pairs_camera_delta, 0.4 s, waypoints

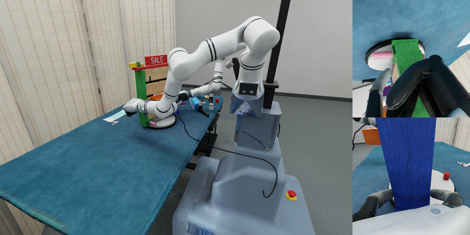R -21 -88 1196, -50 56 -65, -84 -16 51, 61, tips -4 85 134, -14 136 153, -15 87 76, -34 79 72, -51 80 66. L -198 -25 1003, 20 31 93, -85 -42 32, 73, tips 5 78 138, 19 142 151, 21 87 84, 37 78 73, 54 80 67. Camera 486, -1 -92 -40

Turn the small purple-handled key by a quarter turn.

R: position x=+0 y=+0 z=+0 grip=-6 thumb thumb_x=+0 thumb_y=-1 thumb_z=+1 index index_x=+0 index_y=-1 index_z=+0 | L: position x=+7 y=+7 z=+23 rotation rx=+0.3 ry=+0.4 rz=-0.2 grip=+7 thumb thumb_x=+0 thumb_y=+0 thumb_z=+0 index index_x=+0 index_y=+0 index_z=+0 ring ring_x=+0 ring_y=+0 ring_z=+0
